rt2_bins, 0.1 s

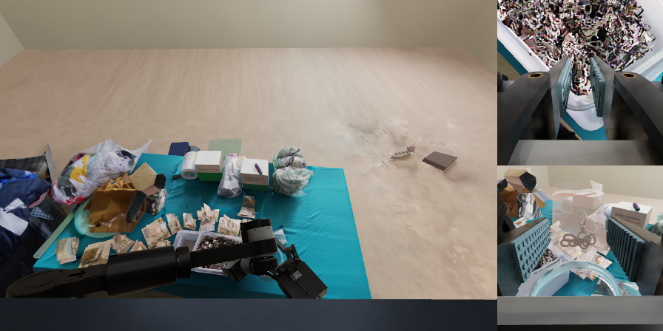R 420 -66 173, 82 54 -21, 55 -84 1, 52. L 396 54 78, 32 27 -91, 65 -76 0, 17. Base. Camera 109 -2 908, 66 0 -75, 0 -100 1

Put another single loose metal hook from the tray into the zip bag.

0 128 128 128 128 128 128 111 128 127 130 128 127 128 196 128 128 128
